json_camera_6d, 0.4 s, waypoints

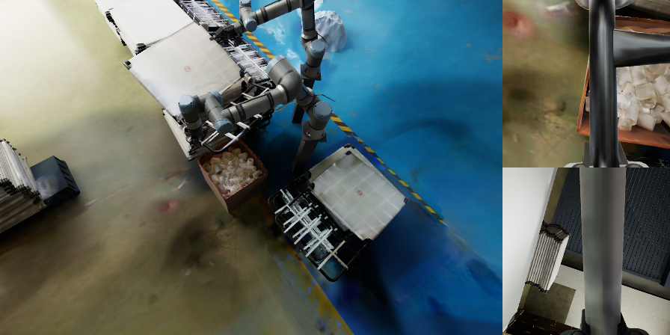R -256 -814 1491, -82 52 -26, 19 -18 -97, 20. L -281 -137 1291, 1 47 88, 70 -64 33, 19. Camera 1934, 2 -45 -89
{"right": {"position": [-0.256, -0.814, 1.491], "rotation": [0.546, 0.837, -0.046, 0.190, -0.177, -0.966], "gripper": 0.020}, "left": {"position": [-0.281, -0.137, 1.291], "rotation": [-0.717, -0.610, 0.337, 0.697, -0.635, 0.332], "gripper": 0.019}}

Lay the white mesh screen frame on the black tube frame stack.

{"right": {"position": [-0.235, -0.874, 1.582], "rotation": [0.639, 0.752, -0.162, 0.056, -0.255, -0.965], "gripper": 0.000}, "left": {"position": [-0.183, -0.214, 1.312], "rotation": [-0.769, -0.479, 0.423, 0.628, -0.691, 0.358], "gripper": 0.000}}
